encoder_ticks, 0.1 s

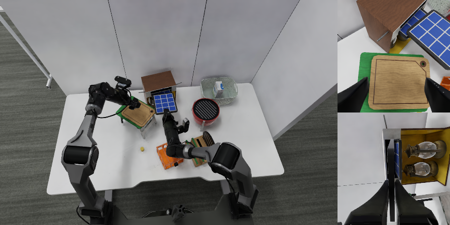R joints 56 118 -63 62 -58 53, 410 -1 182, 98 10 -15, -15 -1 -99, 7. L joints -5 108 -101 -23 64 33, 450 166 230, 32 -41 -86, -59 -79 15, 80. Camera -97 25 1035, 51 -4 -86, -6 -100 0
2684,3386,1332,2759,1388,2652,7,1994,3281,903,1785,2781,2422,80

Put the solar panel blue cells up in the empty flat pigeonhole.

2682,3391,1324,2761,1374,2645,0,1994,3281,903,1785,2781,2422,80
